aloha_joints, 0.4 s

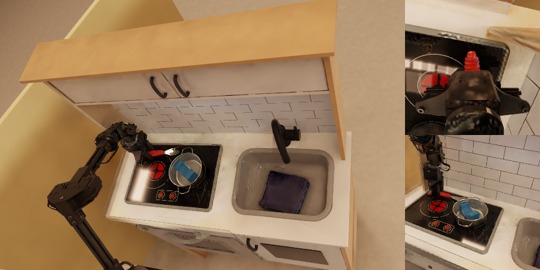R joints 17 28 1 -1 56 -83, 364 114 84, 1 1 -100, 98 19 1, 20. Camera 6 -499 914, 41 43 -80, 21 -90 -38
[0.300, 0.497, 0.022, -0.011, 0.986, -1.450, 0.36]

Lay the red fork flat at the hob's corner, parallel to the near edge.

[0.313, 0.429, 0.037, -0.010, 1.048, -1.438, 0.00]
